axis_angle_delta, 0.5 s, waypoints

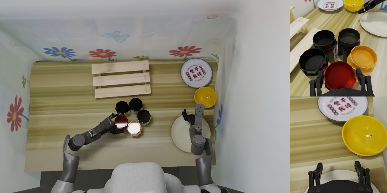R 395 -262 64, 74 -6 -67, -8 -100 0, 72. L 343 116 110, 44 -75 -50, -86 -51 1, 72. Camera 129 -7 1502, 24 0 -97, -3 -100 0

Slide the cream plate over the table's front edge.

right position: 0.0 -0.4 -4.5; rotation: -0.29 0.92 0.25 0.3; gripper: 7.2
left position: -0.5 7.3 4.1; rotation: 0.45 -0.84 -0.30 0.3; gripper: 7.2
